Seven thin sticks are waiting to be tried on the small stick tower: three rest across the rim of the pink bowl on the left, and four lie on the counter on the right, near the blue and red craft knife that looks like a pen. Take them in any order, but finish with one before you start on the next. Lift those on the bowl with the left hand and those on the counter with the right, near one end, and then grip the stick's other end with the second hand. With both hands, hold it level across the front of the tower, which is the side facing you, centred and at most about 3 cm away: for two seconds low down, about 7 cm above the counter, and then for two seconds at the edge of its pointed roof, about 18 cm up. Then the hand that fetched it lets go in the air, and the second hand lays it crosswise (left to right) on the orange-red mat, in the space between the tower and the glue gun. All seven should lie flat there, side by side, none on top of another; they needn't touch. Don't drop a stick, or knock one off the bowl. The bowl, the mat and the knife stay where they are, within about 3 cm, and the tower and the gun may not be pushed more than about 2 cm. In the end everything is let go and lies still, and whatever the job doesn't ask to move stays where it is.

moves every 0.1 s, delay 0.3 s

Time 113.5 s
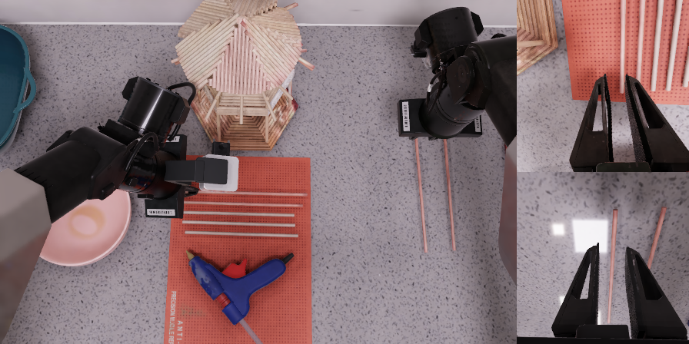C573 R562707331499600508600501499019 L482707312536592515497518402016

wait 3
R501505500 L500497500503500500509
R501511500 L500494500505500499509
R502518499 L500489501510500499505
R502522499 L499486503514499499500
R502519498 L499485503517500498500
R501515498 L499485503518500498500
R500510498 L499487504518500499500
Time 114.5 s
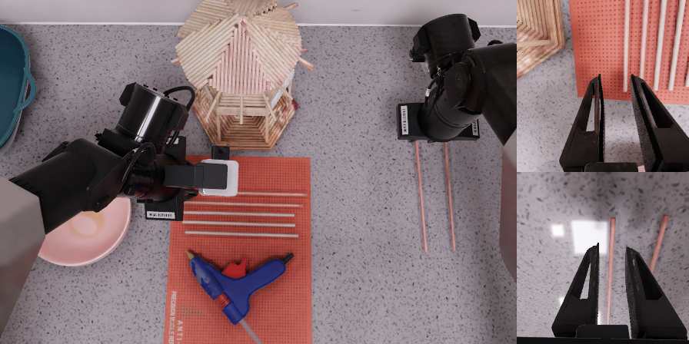C573 R562711331499600509600501499019 L482706312536591521497524403024

R500507499 L500488505517501499500
R500504499500500500481 L499491506516501499500
R499502499500500500481 L498493507515500499500
R499502498500500500492 L499495506513500499500
R499502498 L499497506512501500500
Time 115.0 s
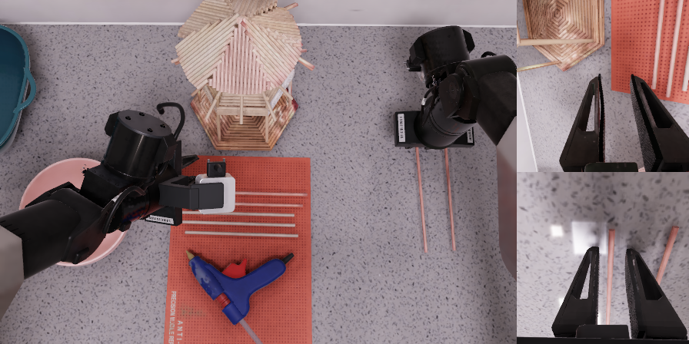C573 R563717331499600508600501499019 L482699315539579547499551414024

R499499498 L499498506511501500500
R499495498 L499498506510500500500
R498487498499504501498 L499500506508500500500
R497480498500507502498 L499501506508500500500
R494476498501511505498 L499503504504500500500
